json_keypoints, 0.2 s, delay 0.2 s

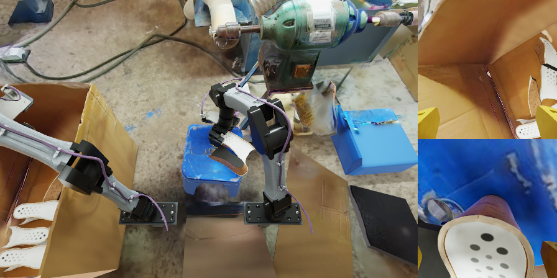R 308 -52 248, -17 6 -98, 82 -54 -18, 93. L 189 566 559, 59 27 -76, -36 -76 -55, 74. Camera -182 5 1137, 47 0 -88, 0 -100 0
{"right": {"points": [328.4, -59.6, 366.2, 261.2, -22.0, 258.2, 354.2, -82.9, 238.2]}, "left": {"points": [118.4, 533.0, 649.8, 172.3, 530.2, 532.8, 205.8, 601.4, 584.3]}}

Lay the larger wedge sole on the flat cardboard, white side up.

{"right": {"points": [327.7, -59.2, 353.3, 279.9, -30.4, 241.0, 340.3, -69.5, 229.0]}, "left": {"points": [117.5, 530.4, 654.1, 171.3, 529.6, 536.8, 204.8, 600.7, 590.2]}}
